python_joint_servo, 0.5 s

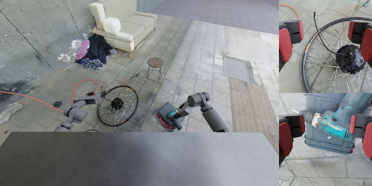R joints 120 -92 75 63 3 -81 -35, 554 -413 225, 20 1 -98, -74 65 -15, 106. L joints -82 -91 106 -97 21 43 -27, 714 420 345, 76 1 -65, 2 -100 1, 106. Torso joints 237. Base. Camera 135 -2 1160, 58 0 -81, 0 -100 1
right.servo_j([2.089, -1.613, 1.305, 1.100, 0.044, -1.410, -0.609])
right.gripper.move(0.106)
left.servo_j([-1.430, -1.591, 1.844, -1.700, 0.372, 0.752, -0.479])
left.gripper.move(0.106)
torso.move(0.237)
base.move(0.000, 0.000, 0.000)

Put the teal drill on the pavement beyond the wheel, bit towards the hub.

right.servo_j([2.129, -1.621, 1.311, 1.026, 0.082, -1.472, -0.286])
